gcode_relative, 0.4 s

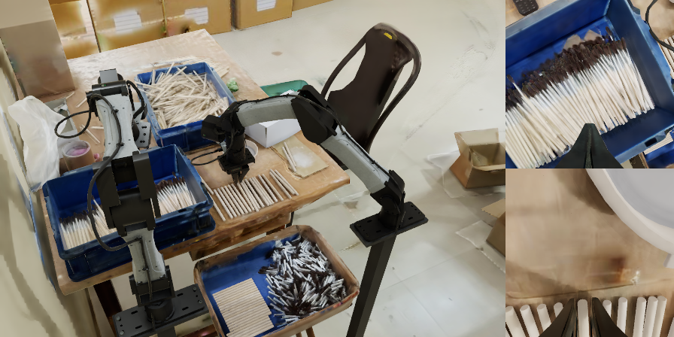R 363 -21 18, -1 -1 -100, -2 -100 1, 13. L 314 268 271, 36 -17 -91, -43 -90 0, 0. Camera -587 363 981, 68 -31 -67, -42 -91 0

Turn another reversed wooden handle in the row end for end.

T1 G91 G1 X3.3 Y2.4 Z10.0 A0.8 B-1.1 C0.0 S12.4
